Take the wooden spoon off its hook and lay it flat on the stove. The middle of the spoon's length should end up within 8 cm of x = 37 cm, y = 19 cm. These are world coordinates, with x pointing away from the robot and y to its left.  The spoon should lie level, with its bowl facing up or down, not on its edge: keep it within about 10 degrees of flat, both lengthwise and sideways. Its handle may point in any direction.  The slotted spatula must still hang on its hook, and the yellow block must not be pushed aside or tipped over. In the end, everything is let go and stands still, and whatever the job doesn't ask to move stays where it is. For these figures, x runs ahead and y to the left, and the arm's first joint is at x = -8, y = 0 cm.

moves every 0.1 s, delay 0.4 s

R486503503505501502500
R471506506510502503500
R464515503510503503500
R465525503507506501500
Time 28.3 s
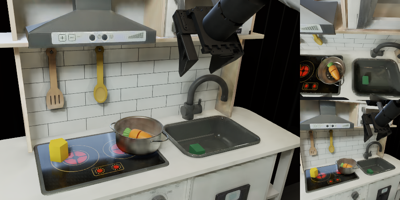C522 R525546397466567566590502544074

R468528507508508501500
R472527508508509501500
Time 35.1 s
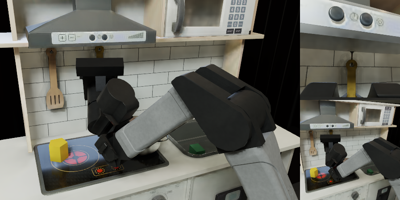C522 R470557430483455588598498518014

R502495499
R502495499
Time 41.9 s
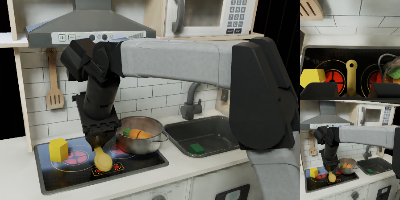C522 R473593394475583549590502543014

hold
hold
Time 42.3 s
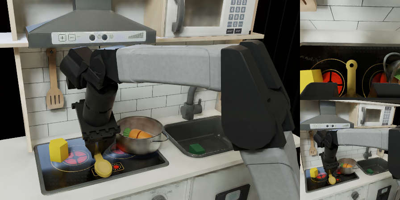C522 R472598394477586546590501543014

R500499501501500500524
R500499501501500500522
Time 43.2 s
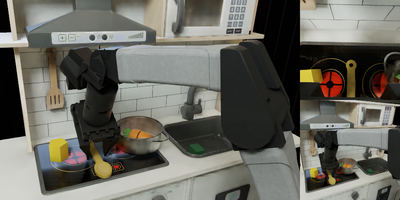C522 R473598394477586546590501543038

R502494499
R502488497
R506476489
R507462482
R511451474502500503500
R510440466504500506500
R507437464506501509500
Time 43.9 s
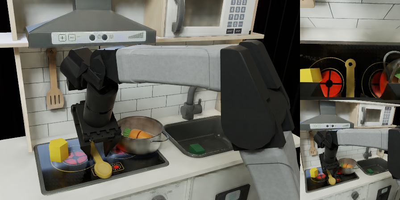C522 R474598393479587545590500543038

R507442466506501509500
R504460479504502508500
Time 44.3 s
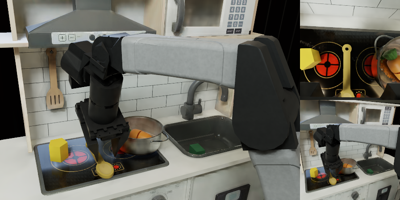C522 R480591385483589542590496544038

R500487497502502503500
R500487496502502503500
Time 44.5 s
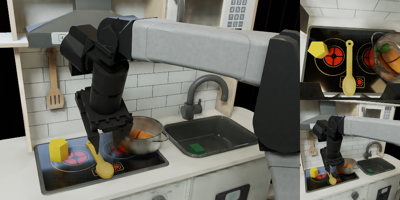C522 R481583379480587544589498545038

R499487496501501504500
R498487497501501504500
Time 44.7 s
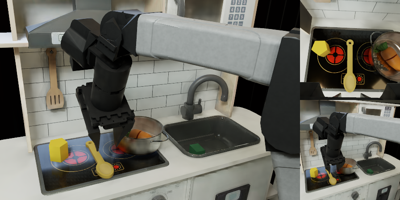C522 R481582379479587545590499544038

R499487498501500504500
R498489498501500503500
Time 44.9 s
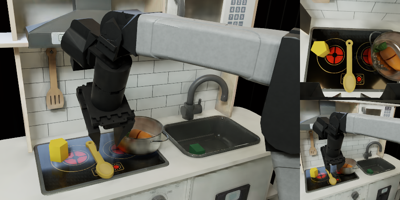C522 R481582379480587545590498543038

R498492499
R499497499
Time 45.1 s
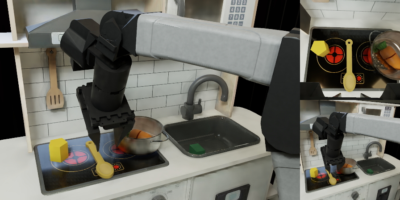C522 R481581378480587545591499543038

hold
hold
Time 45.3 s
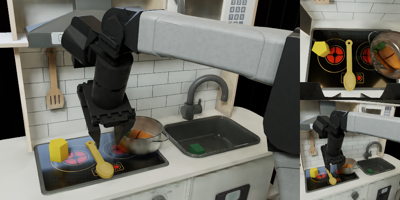C522 R481580378479586546591500542038

hold
hold
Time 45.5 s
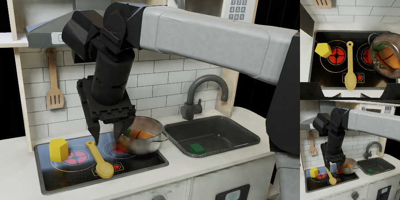C522 R481578378477585547591501542038

hold
hold
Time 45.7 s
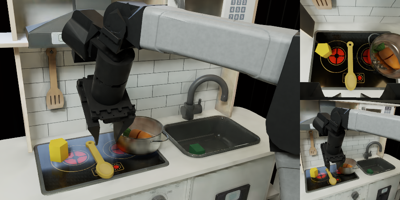C522 R481578378477585547591501542038

hold
hold
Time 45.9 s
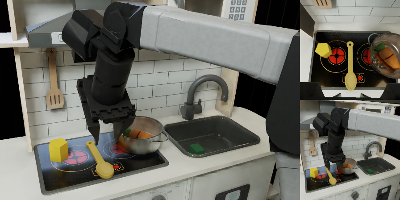C522 R481578378477585547591501542038

hold
hold
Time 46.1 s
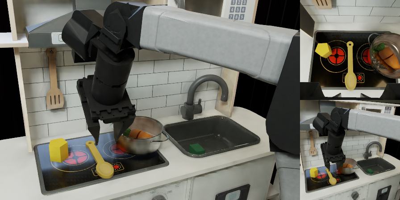C522 R481578378477585547591501542038

hold
hold
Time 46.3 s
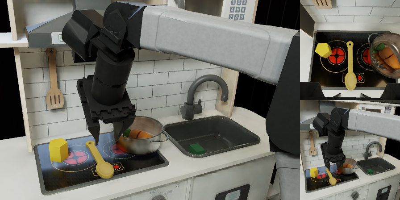C522 R481578378477585547591501542038

hold
hold
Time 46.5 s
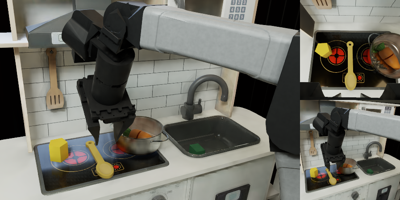C522 R481578378477585547591501542038

hold
hold
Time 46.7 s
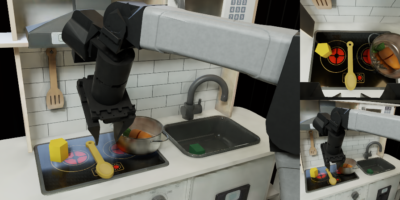C522 R481578378477585547591501542038

done
